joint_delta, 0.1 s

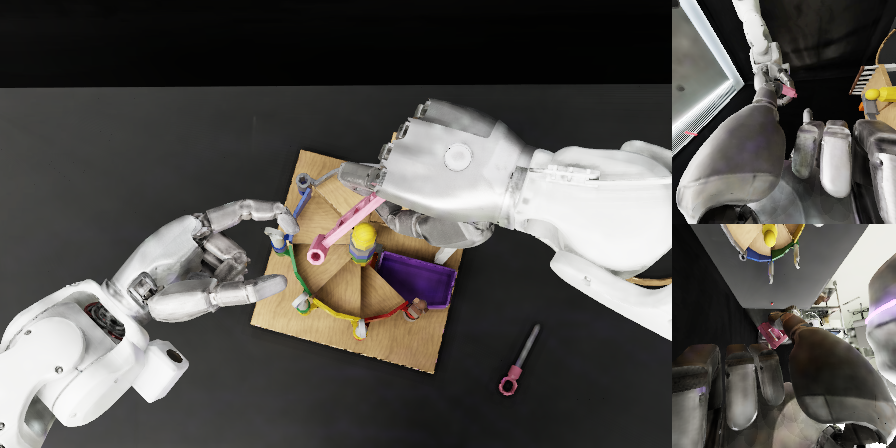R joints 138 -40 -42 110 -78 -15 12, 416 7 385, 8 41 -91, -67 -65 -36, 4, tips -43 -88 190, -41 -98 190, -26 -77 96, -8 -80 90, 10 -86 79. L joints 43 -76 32 122 -23 -3 8, 365 86 348, -7 -99 12, 84 -12 -53, 55, tips -53 64 197, -52 128 197, -25 79 99, -6 81 93, 14 87 84. Camera 260 33 1030, 20 0 -98, 2 -100 0

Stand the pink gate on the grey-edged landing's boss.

R483459536511621538475496t500500500i500500500r500500500l500500500 L500500500500500500500503i500500500m500500500
